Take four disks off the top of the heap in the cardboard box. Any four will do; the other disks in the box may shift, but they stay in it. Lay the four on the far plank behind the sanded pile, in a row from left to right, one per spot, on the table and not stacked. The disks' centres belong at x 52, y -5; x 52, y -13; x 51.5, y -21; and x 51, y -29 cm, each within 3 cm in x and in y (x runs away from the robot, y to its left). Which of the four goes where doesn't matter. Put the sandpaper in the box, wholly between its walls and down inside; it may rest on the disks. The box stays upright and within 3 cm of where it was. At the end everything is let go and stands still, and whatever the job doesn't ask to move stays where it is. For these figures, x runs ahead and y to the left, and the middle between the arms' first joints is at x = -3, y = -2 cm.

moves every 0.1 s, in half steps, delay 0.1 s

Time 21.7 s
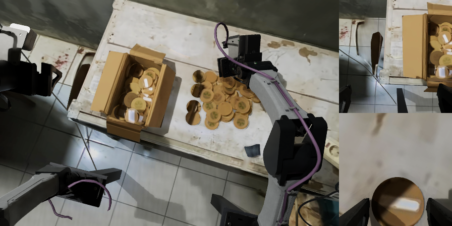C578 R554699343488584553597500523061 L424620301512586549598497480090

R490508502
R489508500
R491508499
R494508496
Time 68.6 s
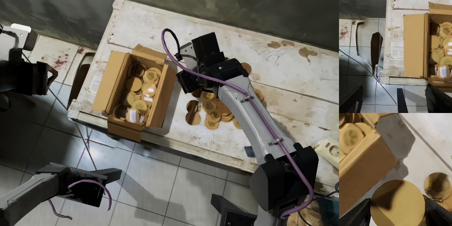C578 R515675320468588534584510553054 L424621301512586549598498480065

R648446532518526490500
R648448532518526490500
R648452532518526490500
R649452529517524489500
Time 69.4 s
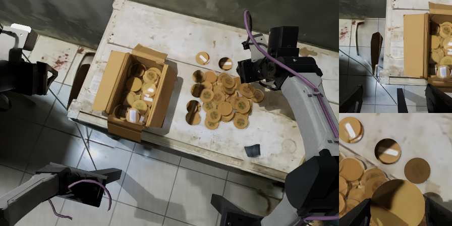C578 R563674327487589544596501528054 L424621301512586549598498480065

R625512530511510491500
R606560525508504492500
R563596521505498496500
R530610516506496498500
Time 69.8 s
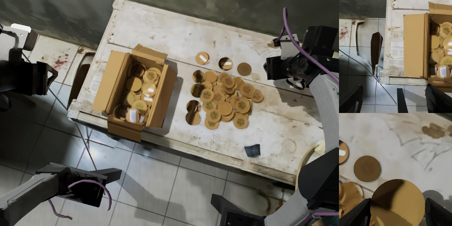C578 R587675330495587548598496518054 L424621301512586549598498480065

R501592519509494501500
R493570525513494499500
R495538530517496499500
R497522529517498499500
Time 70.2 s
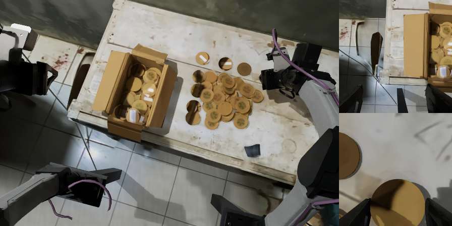C578 R591696328495590544598496519054 L424621301512586549598498480065

R496508526513498501500
R494500522511498500500
R494498516507498501500
R494500511
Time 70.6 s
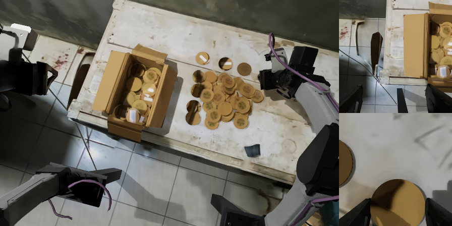C578 R592699330496587548598495519054 L424621301512586549598498480065

R493500509504498500514
R494500507504498500512
R493500505503498501507
R493500503
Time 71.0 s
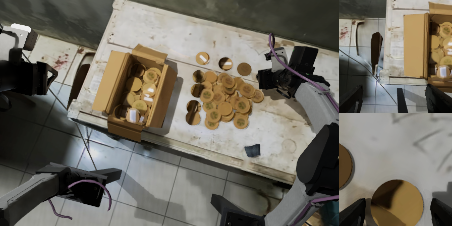C578 R592699331496587549598494519065 L424621301512586549598498480065

R493500503
R494500502
R494500502
R494500502
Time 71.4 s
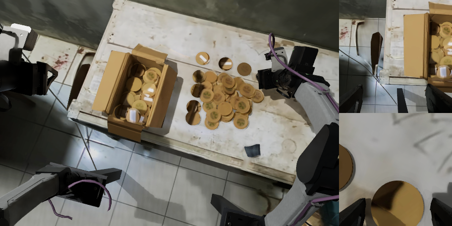C578 R592699331495587550598494519065 L424621301512586549598498480065

R496500502
hold
hold
hold
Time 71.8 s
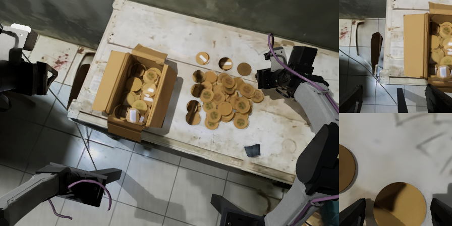C578 R591699331495586550598495520065 L424621301512586549598498480065

hold
R500482500
R500464500
R498424486497500499500
R495382472496500500500
R487370432493500499500
R480366400497498497500
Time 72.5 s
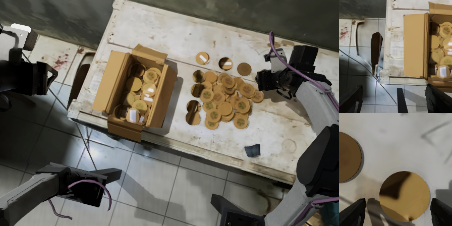C578 R590698328494589545598497520065 L424621301512586549598498480065

R474402364492498497504
R471448341486498497500
R472480338481498497500
R473488342481498497500
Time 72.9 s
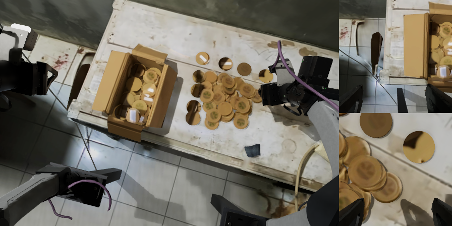C578 R585683307493591541598498521068 L424621301512586549598498480065

R476480348485498495500
R476474350487498495500
R477476351487498495500
R478482353487498495500
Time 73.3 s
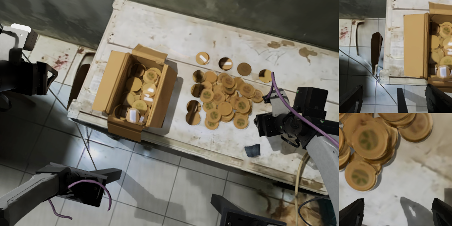C578 R579683282492595531597501523068 L424621301512586549598498480065

R480488368488500496500
R483492381490500496500
R489492407491500495500
R493492425492500497500
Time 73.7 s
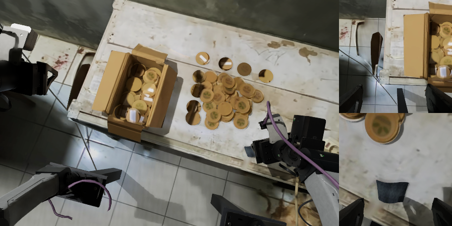C578 R575683262491596526597502524068 L424621301512586549598498480065

R498492453494500496500
R501492471
R503494481
R505492485
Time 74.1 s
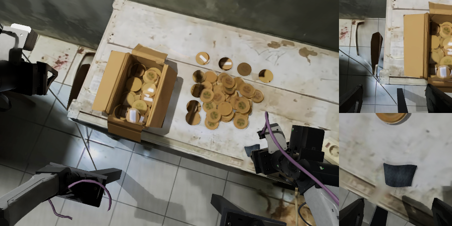C578 R574682257491597524597503524068 L424621301512586549598498480065

R505492487
R505492487
R504494490
R503496492
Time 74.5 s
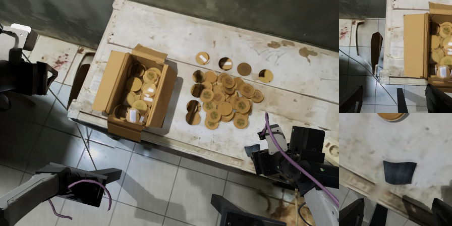C578 R574682256492597524597502524068 L424621301512586549598498480065

R502500495
hold
hold
hold
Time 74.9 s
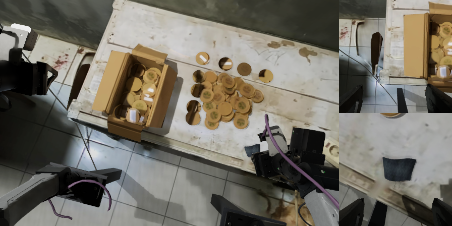C578 R574682254493597523597501524068 L424621301512586549598498480065

hold
R500518506
R500536511
R499556518
R499562524
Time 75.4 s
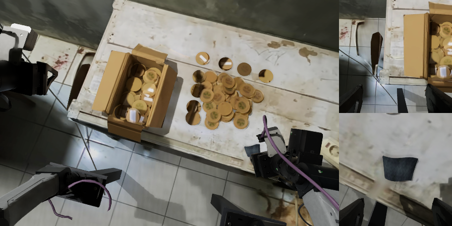C578 R574685254493597522597502524068 L424621301512586549598498480065

R500556530506502500500
R500532530508502499500
R500524532510502498500
R501522528508502499500
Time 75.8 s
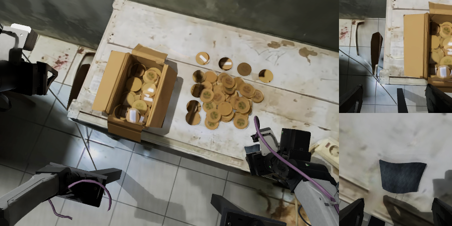C578 R574693254493598520597502525068 L424621301512586549598498480065

R500528522506504500500
R499526518
R499520518
R499518518
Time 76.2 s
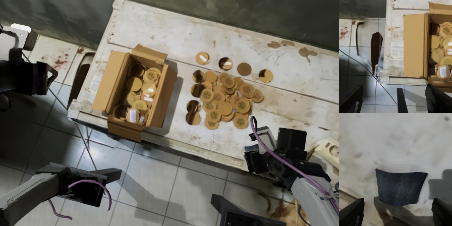C578 R574697256493597522597501526068 L424621301512586549598498480065

R500520515
R499522513
R499518513
R499512513
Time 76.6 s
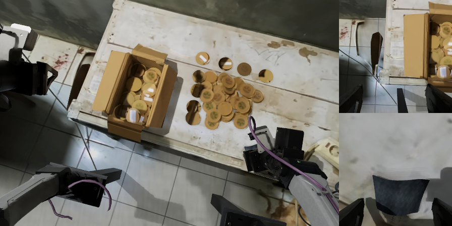C578 R574699257493597523597500526068 L424621301512586549598498480065

R498506512
R499506509
R499506507
R498506505
